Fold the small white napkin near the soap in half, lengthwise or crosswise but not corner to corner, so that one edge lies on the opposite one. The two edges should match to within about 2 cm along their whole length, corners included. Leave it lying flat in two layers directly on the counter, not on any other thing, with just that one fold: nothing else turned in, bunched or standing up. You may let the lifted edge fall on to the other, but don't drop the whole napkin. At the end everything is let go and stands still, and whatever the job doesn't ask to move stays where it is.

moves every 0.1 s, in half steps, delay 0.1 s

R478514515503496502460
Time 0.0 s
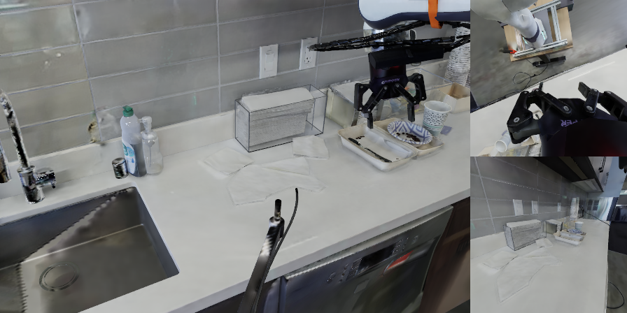C534 R587617456518595474402517495088e635546372

R456526532504492505460
R435538543508488507460
R444534537504488505460
R440534539506488506463
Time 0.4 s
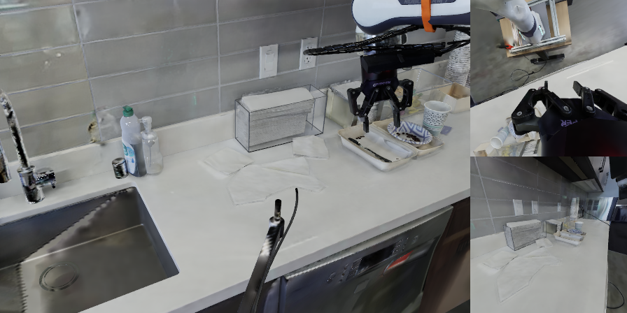C534 R581622460516596477401515491058e633546375

R436532546506486506472
R426532554508486507482
R441524545507488504491
R441526549507486504500
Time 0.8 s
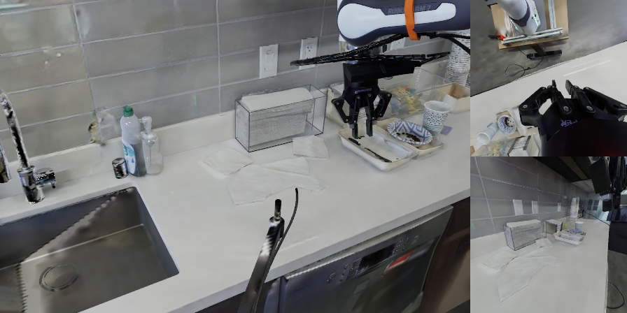C534 R571628466514597481402511486030e631546382

R437528551509486505500
R429532558510484506500
R443524546507486504500
R439526548507486504500
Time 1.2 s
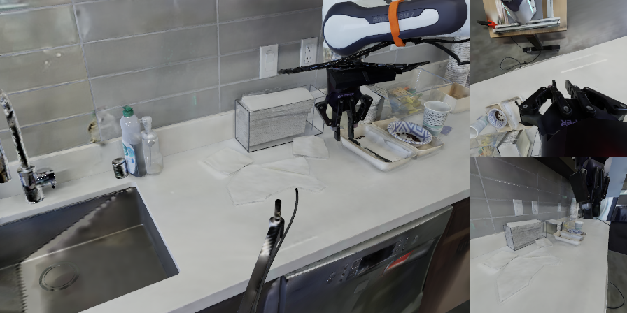C534 R563633471512598486402509482030e628546388

R435528552507484504500
R426532559509484505500
R440524546507486504500
R438528547507486504500
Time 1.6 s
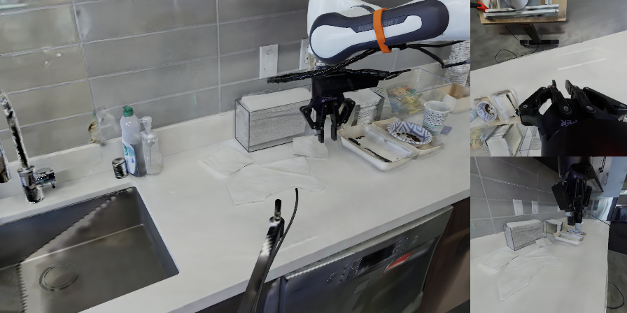C534 R555638477510599490403508476030e626547395

R435528552509486505500
R424532558510484506500
R438526547506486506500
R437528549506486506500
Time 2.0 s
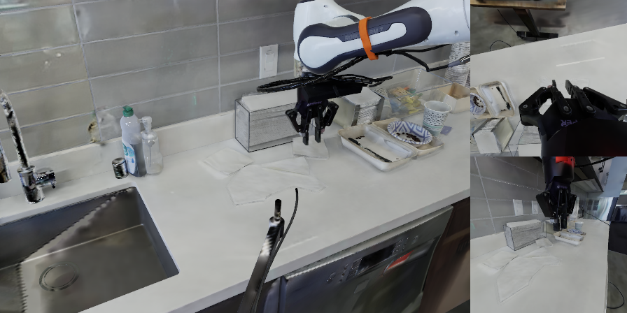C534 R546643483508600494405506470030e622549402

R432530553508486507500
R424534558510484506500
R438526547507488504500
R435528548506486506500
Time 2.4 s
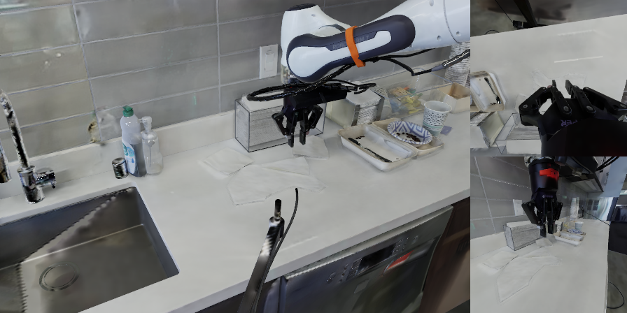C534 R538649489505600499407505465030e619552410

R430530552508486507500
R422534558509484508500
R436526546507488504500
R432530548507486504500
